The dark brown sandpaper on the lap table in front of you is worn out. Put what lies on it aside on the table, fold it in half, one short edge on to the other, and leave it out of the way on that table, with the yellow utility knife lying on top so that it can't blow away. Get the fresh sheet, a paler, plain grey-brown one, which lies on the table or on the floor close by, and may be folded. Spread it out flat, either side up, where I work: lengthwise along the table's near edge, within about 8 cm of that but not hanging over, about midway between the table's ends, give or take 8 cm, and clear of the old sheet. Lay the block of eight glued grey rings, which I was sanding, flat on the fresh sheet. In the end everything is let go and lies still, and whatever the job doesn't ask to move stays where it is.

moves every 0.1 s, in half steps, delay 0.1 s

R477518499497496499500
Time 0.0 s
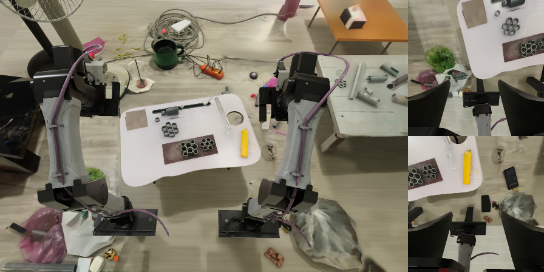C561 R563655349501590544600499499087 L426653351502587548600499498087

R453536498496494500500
R419564501492490498500
R399578498492492498500
R391586496489492497500
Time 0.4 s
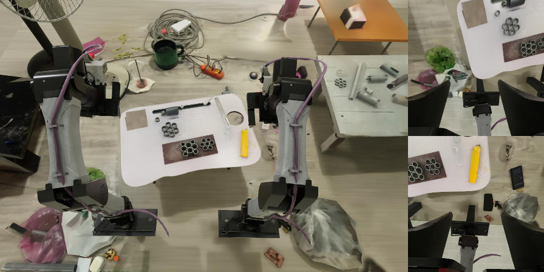C561 R550667350497593537600499509087 L426653351502587548600499498087

R392588495487496498500
R394588498489498497500
R394592501489498497500
R392600502484498495500
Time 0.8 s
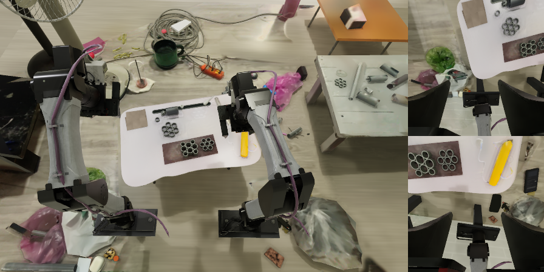C561 R528685349495596528598499520087 L426653351502587548600499498087

R392602502484496495500
R391602505485496497500
R390602503485494497500
R390600503485494497500
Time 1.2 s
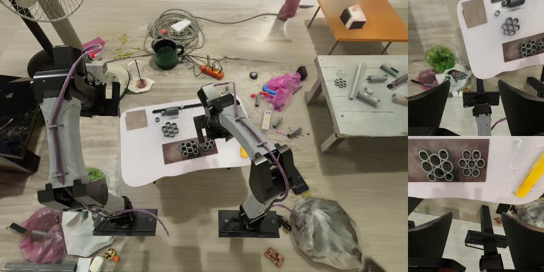C561 R511701350496598520597499526087 L426653351502587548600499498087

R389600501485494497500
R406576503490496499500
R418550513495496503500
R443512520502500508500
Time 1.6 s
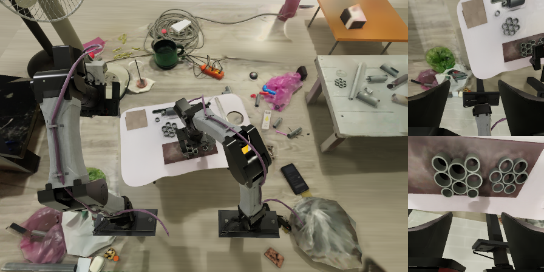C561 R497719347501600508595497532087 L426653351502587548600499498087

R461492524507502510500
R474484519507502508500
R474484519507502508500
R476484518507500508500
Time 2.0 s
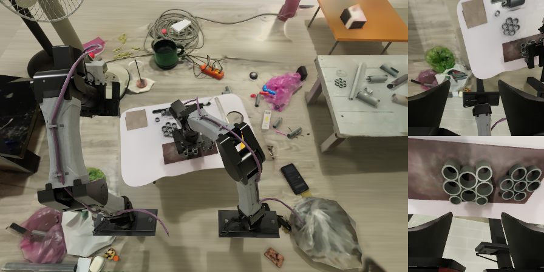C561 R496719348500600508595497531087 L426653351502587548600499498087

R477486517506500506500
R482490512505500504500
R489496508
R495500503
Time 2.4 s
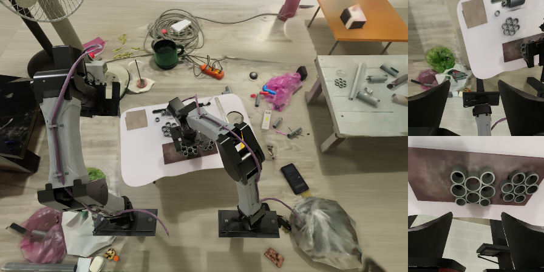C561 R493717350498599511595499531087 L426653351502587548600499498087

hold
hold
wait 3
R493512499
R485524497
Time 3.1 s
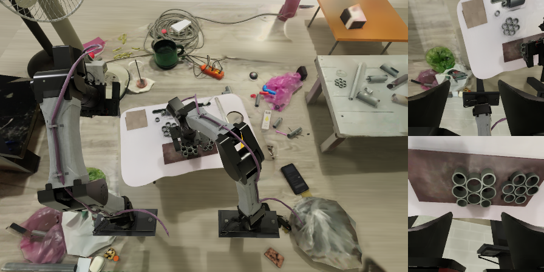C561 R492718350497599512595499531087 L426653351502587548600499498087

R491536496
R501542493
R513542491
R523544480493502495500
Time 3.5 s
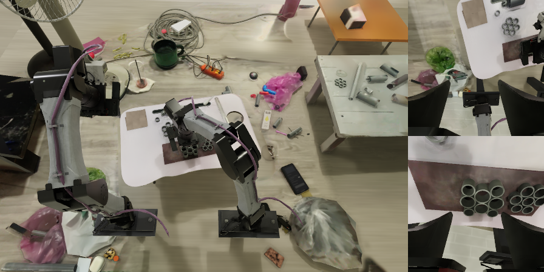C561 R489722352494599515595501531087 L426653351502587548600499498087

R527538478492502493500
R525528479492502493500
R522520481493500495500
R520518482493500495500
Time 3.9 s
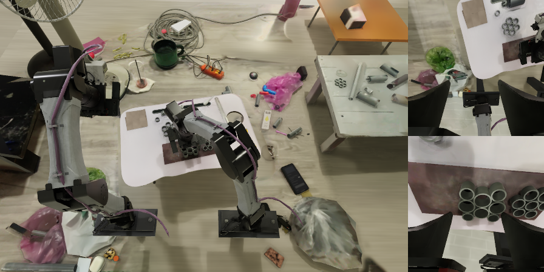C561 R489724351495599514595501531086 L426653351502587548600499498087

R520520482493500495495
R521520484493500495495
R517514486495500496490
R510508493496500497490
R505502497499500498490
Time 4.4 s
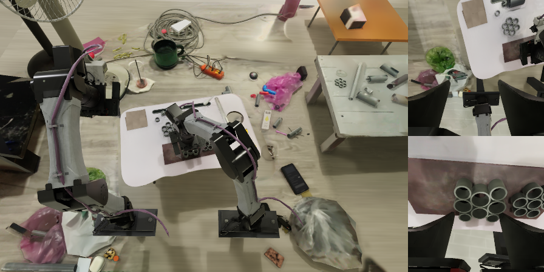C561 R491726349497599511595499531075 L426653351502587548600499498087

R503500501500500500490
R503500501500500500490
R503500501500500500490
R503500501500500500490
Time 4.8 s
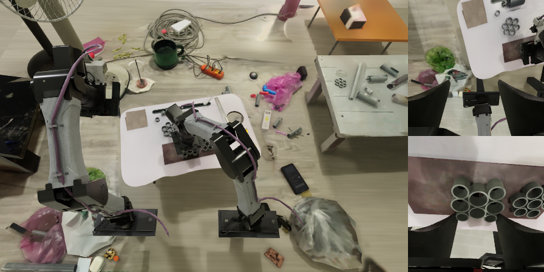C561 R491726349497599511595499531066 L426653351502587548600499498087

R503500501500500500495
R503500501500500500495
R502500499500500500495
R502500499500500500505
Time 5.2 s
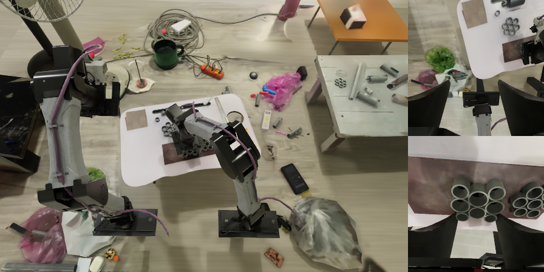C561 R491726349497599511595500531066 L426653351502587548600499498087

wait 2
R499482503504500503490
R497466506507500505490
R500436504504500503490
R502408504500500500490
R506402536506502503490
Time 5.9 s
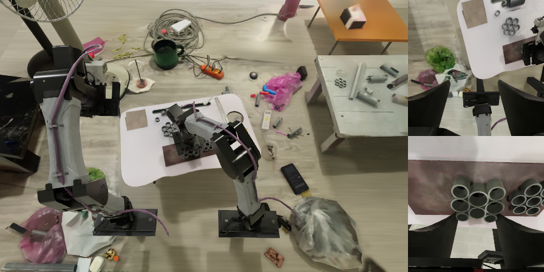C561 R495723345502600504595497531065 L426653351502587548600499498087

R504410575516502512490
R534432604516506512490
R559452621512506509490
R569468635510506506490
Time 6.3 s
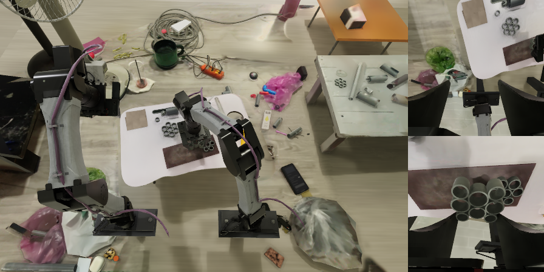C561 R501714359498600510597500525065 L426653351502587548600499498087

R574484633505502502490
R565492619504500503490
R555492609506498503490
R531506579506496503490
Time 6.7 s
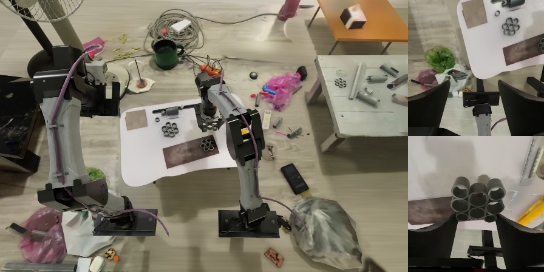C561 R516715379499600509598499519065 L426653351502587548600499498087

R513520552506494503490
R497536529504494503490
R487544523506496503490
R486540508
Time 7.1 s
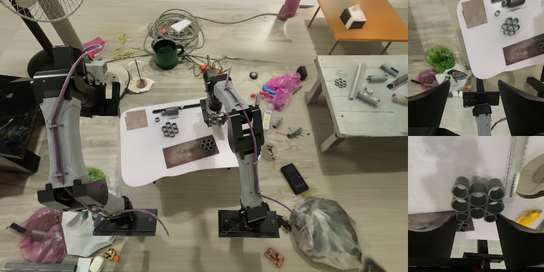C561 R518720386498599513598499520065 L426653351502587548600499498087

R490536494
R487528493
R485526497
R486518499
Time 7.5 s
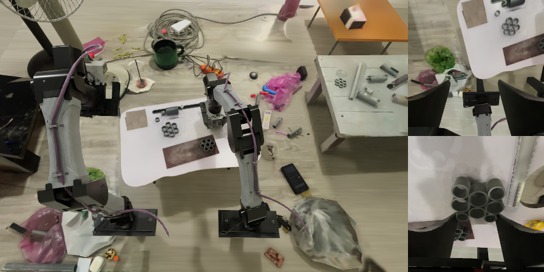C561 R518725385498599512598499520065 L426653351502587548600499498087

R487512498
R488506500
R487504500
R488504502
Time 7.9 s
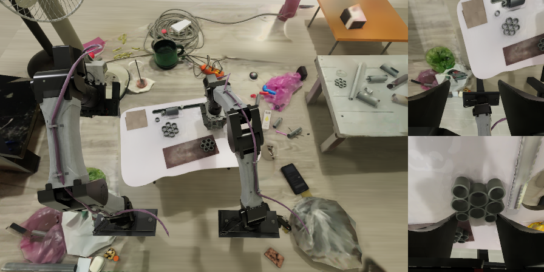C561 R519726384498599511598499520065 L426653351502587548600499498087

R488504502
R488502502
R489498504
R489500504
R490500503
